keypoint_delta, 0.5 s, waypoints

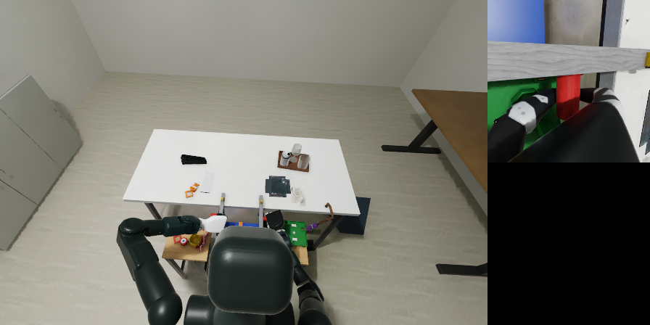R 159 1151 523, -16 86 49, 2 -49 87, 12, tips 7 78 186, 23 114 184, 7 87 132, -14 98 127, -34 112 121. L -101 1126 472, 11 91 39, 99 -8 -9, 20, tips 11 103 181, 1 132 194, 15 94 146, 37 102 140, 57 114 132. Camera 1134, 2 78 62, 100 -2 0

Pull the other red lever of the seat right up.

R498502494498499500498504493t500500500i500500500 L502498501526499494474503501t499494504i499508501
